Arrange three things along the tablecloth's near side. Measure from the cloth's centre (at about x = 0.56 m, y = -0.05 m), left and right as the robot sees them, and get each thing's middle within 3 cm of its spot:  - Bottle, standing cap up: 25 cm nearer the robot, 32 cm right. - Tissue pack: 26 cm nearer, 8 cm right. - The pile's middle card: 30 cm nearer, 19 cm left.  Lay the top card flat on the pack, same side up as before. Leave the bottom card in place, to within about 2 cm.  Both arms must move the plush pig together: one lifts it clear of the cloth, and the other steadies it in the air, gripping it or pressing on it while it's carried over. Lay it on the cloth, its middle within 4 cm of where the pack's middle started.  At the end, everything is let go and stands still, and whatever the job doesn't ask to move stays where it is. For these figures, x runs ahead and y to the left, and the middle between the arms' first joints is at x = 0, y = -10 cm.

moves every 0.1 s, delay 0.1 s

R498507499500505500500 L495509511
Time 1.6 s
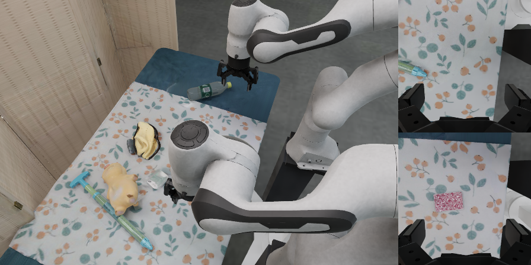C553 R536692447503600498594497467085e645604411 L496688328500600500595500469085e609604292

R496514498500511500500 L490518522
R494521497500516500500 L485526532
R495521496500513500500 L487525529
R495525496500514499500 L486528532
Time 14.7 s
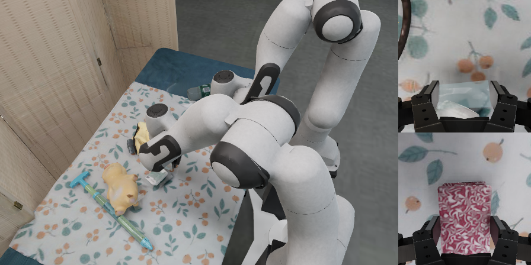C553 R522754438500600500474500404052e588600429 L467755400500600500597500475053e530618336

L503497497
L503497497
L503498498
L503498498
L503498498
L503498498
L503498498
L502498498
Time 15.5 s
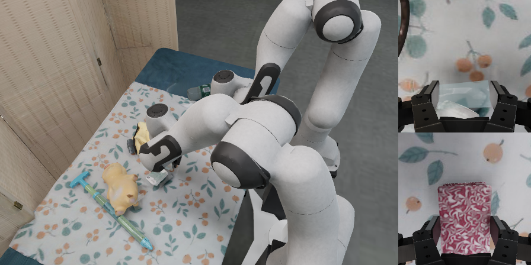C553 R522754438500600500474500404052e588600428 L468755400500600500597500475053e530618336

L501498499
L501498499
hold
hold
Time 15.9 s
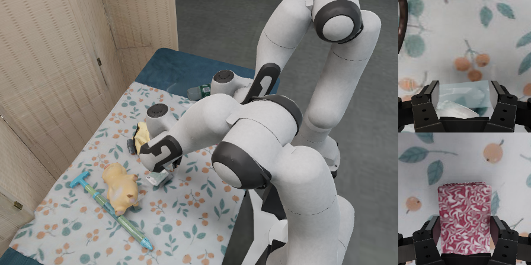C553 R522754438500600500474500404052e589600428 L468755400501600500597499474053e531617335

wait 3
R498492512500496500490 L514500501
R496483524500493500490 L529500501500502500490
R494475535500490500490 L543500502
R492476530500492500490 L537499502501502501490
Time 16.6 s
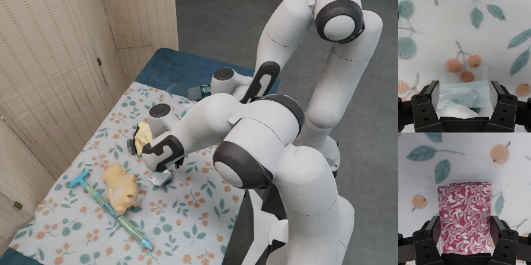C553 R522751442500600499479500402052e591599428 L474755399503600499596497472053e532616335

R491474532500491500490 L538498503501501503490
R491474533500489500490 L539498503502500503490
R491472538500488500490 L544499504502500503490
R492478531500491500490 L535499504502500503490
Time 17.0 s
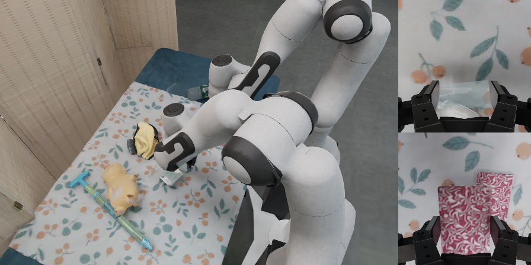C553 R520743452500600500489500401052e596598427 L486755400503600498595496468053e537613335

R494486521500495500490 L537499504502500503490
R496494509 L538498504502500503490
R497499503 L543499505502500503490
R497501501 L534498505502499504490
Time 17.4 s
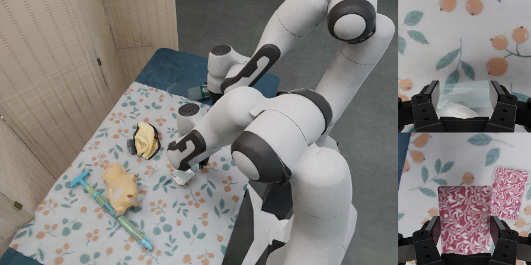C553 R519740457500600500494500400052e598597426 L498755400503600498594496466053e542610334

R497501502 L536498506502499504490
R497500502 L538498506502499504490
R497500502 L542498506503500503490
R497500502 L534498506503500503490
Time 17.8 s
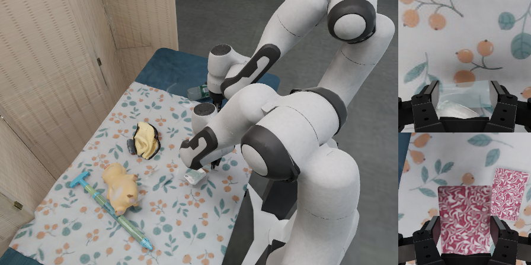C553 R519740457500600500494500400052e598597426 L510755400503600498593496464053e547607334

R497500502 L535498505503500503490
R497500502 L537498506503500503490
R497500502 L542498507503500503490
R497501501 L535498507503499503490
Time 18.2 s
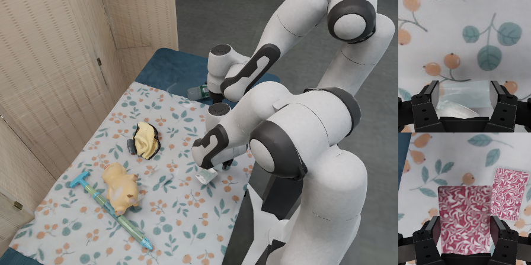C553 R519740457500600500494500400052e598597426 L522755400503600498592496462053e551606334

R497501500 L532501507503499503490
R498502499 L527504507503499503490
R498503499 L524506507503499503490
R499503499 L521507508503499503490
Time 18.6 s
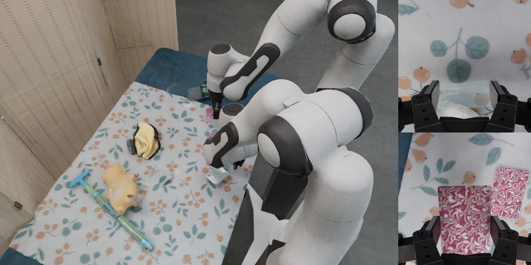C553 R519739457500600500494500400052e598597426 L531756400503600498592497461053e554605334

R499503499 L514505508503499503490
R499503499 L507508509503499502490
R499503499 L502510509503499502490
R499503499 L499512509503498502490
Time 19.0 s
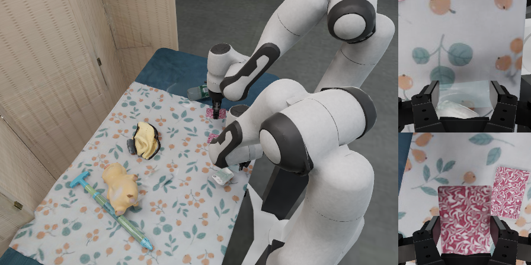C553 R519739457500600500494500400052e598597426 L535757400502600498592497461053e555605335

R499503499 L499515509503498502490
R499503499 L499516510503498502490
R499502500 L500517510503499502490
L500516510502499502490
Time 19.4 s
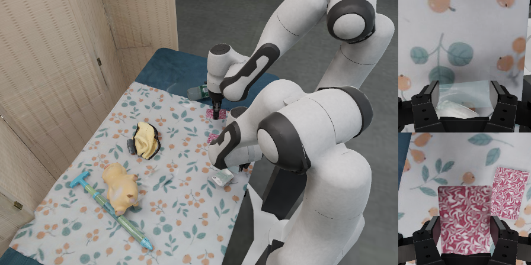C553 R519740457500600500494500400052e598597427 L535760400501600498592498461053e554606336

L500513511502499501490
L499510512503498501490
L498508513503498501490
L497507513503498502490
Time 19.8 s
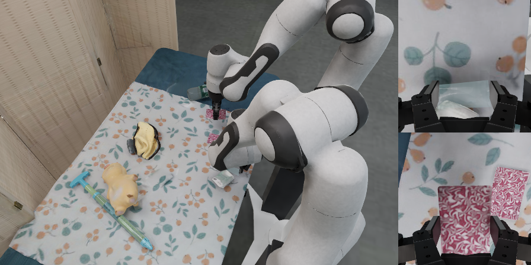C553 R519740457500600499494499400052e597598427 L536761399502600497592497461053e554607337

L497506513503498502490
L498506513503498502490
L498506513503499501490
L498506512503499501490
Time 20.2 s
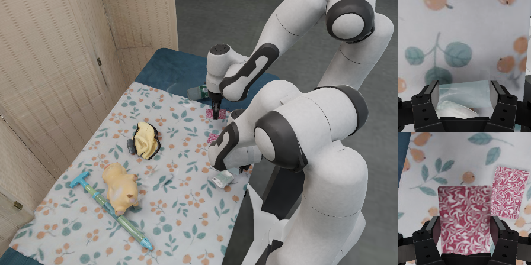C553 R519740457500600499494500400052e597598427 L536761399501600498592498461053e553607338

L498506512503499501490
L498506512503499501490
L498506512503499501490
L498506512503499501490
L498506511
L498505508
L499504506
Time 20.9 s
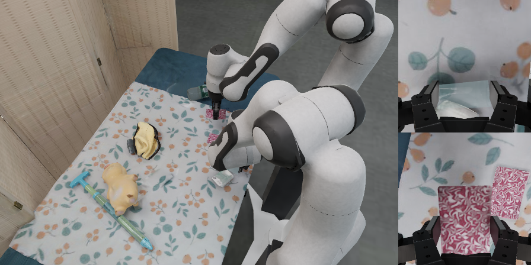C553 R519740457500600499494500400052e597598427 L535762401501600500592499462053e553607339

L499502504
L499501503
L499500503
L499500503
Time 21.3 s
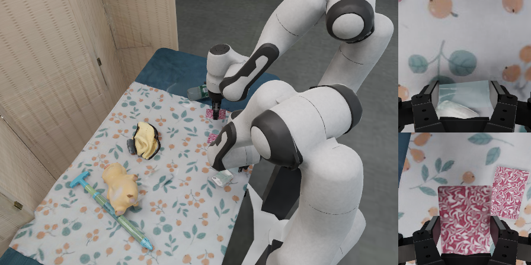C553 R519740457500600499494500400052e597598427 L535763402501600500592499462053e552608340

L500500503
hold
hold
hold
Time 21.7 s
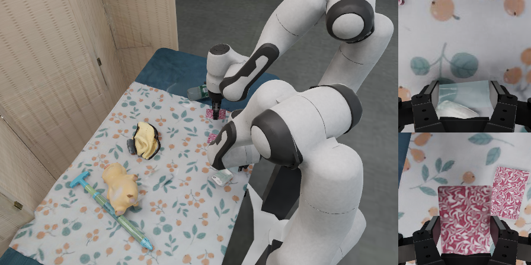C553 R519740457500600500494500400052e597598427 L535763403501600500592500462053e552608340

hold
hold
L499500500500500500532
L500499500500500500532
L500499500500500500530
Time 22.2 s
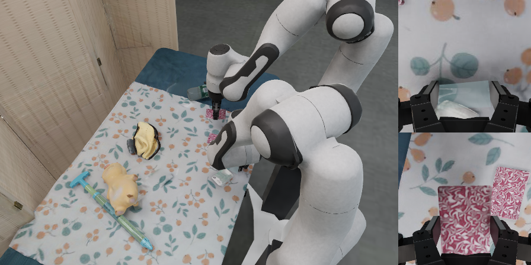C553 R519740457500600500494500400052e597598427 L535763403500600500592500462064e552608340

L500500500500500500521
L500500499500500500513
hold
hold
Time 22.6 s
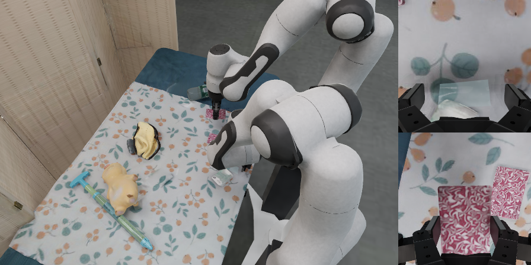C553 R519740457500600500494500400052e597598427 L535763403500600500592500462085e553608339

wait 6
L500485500
L500470500
L500455499
L500457496
L493452491498504500500
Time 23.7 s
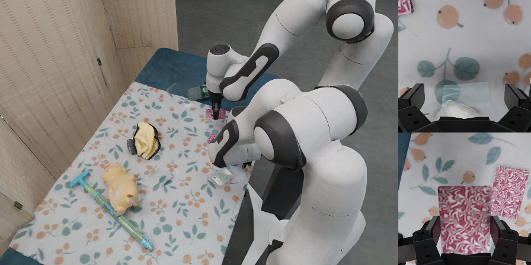C553 R519740457500600500494500400052e597598427 L535757405500600502593501463085e555606336

L488451487498507500500
L487456484497507500500
L478461483498514500500
L472466482498520499500
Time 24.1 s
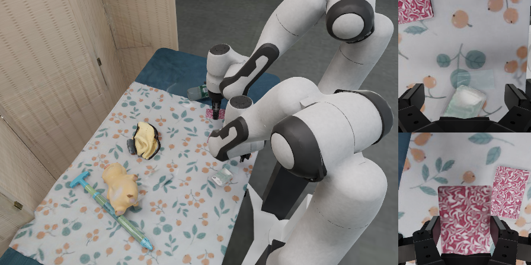C553 R519740457500600500494500400052e597598427 L530745405499600502591502458085e560601329

L465472481498525498500
L460476481497526498500
L470482486498520498500
L470482488498521498500
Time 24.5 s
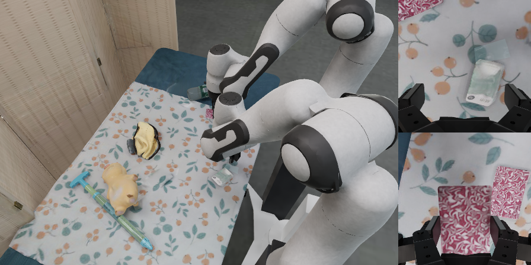C553 R519740457500600500494500400052e597598427 L518739401498600501579503439085e562600324

L469482489498523497500
L476484491498519497500
R501507487500495500490 L475483491498517497500
R502514473500491500490 L476484491498517497500
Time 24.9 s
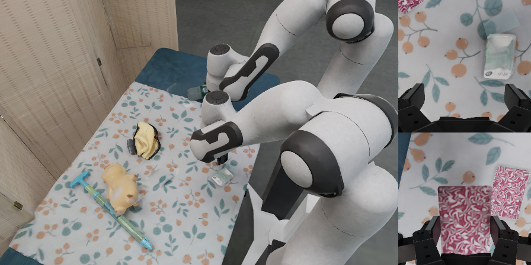C553 R519740457500600500494500400052e597598427 L509736399497600501567502426085e560600323

R503520461500487500490 L475484491498519497500
R503518451500483500490 L472484491498520497500
R504512448500482500490 L471484491499521497500
R504506449500481500490 L471485491499520497500
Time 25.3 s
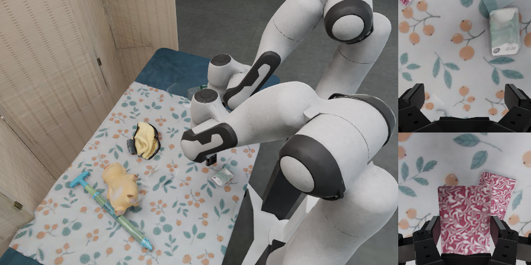C553 R520746445501600500507500400052e595598426 L500733397497600501553502415085e559600322

R504502451500481500490 L471486492498520496500
R504499451500480501490 L472487492498520496500
R504497452499480501490 L471487494498521496500
R505495451499480501490 L471489494499521496500
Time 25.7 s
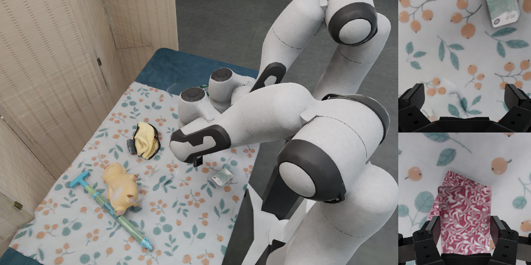C553 R521747430501600500525500403052e595598423 L490729394497600501536502407085e557600321

R506494451499481501490 L470490494499521496500
R506493451500481501490 L470491494499521496500
R507493451500481501490 L471493494498521496500
R507494451500481501490 L471494494498521496500
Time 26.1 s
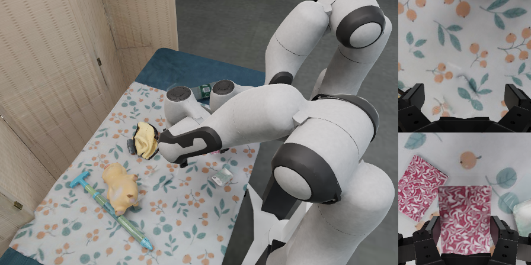C553 R522747415501600500542500409052e595598419 L481727392497600501518501402085e554601322

R507495452500481501490 L471496495498521496500
R506501453499481501490 L469498494498521496500
R505507454499480501490 L468500494498522496500
R505512458499481500490 L469501494498521496500
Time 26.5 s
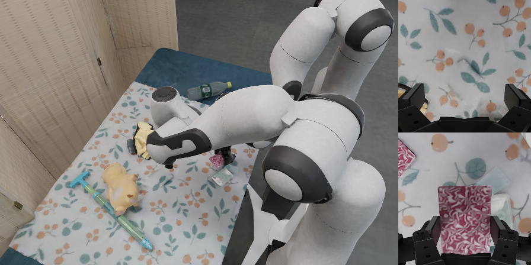C553 R523747401500600501557501418052e595598417 L471726390497600501500501400085e549603323

R504520469499486499490 L464502493498524497500
R502527478499492499490 L459503493499526497500
R499522487499497499490 L469502495499521497500
R497525492 L467503494499522496500
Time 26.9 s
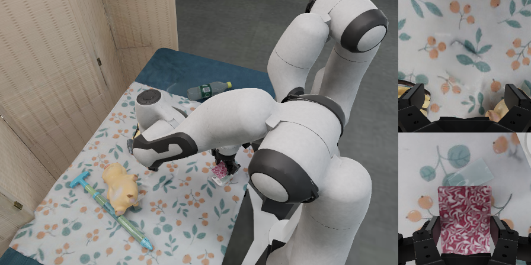C553 R526753393499600501567502426052e590600417 L460727388497600501479500402085e543605324

R496526495 L465503494498524496500
R495520497 L473501496498520497500
R495514496 L468502495498521497500
R494508496 L464503495499524497500
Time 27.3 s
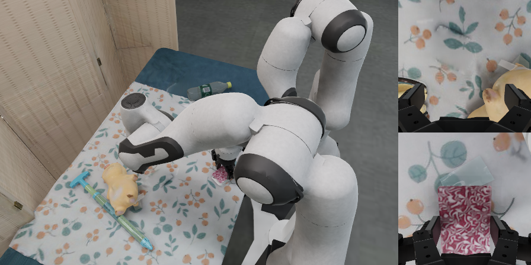C553 R526759393500600500567500425052e582602419 L451729386497600500462499407085e537609325

R493503497 L473501496499520496500
R494500498 L468502495499521496500
R495500498 L464502495499524496500
R495500499 L473501497499520496500
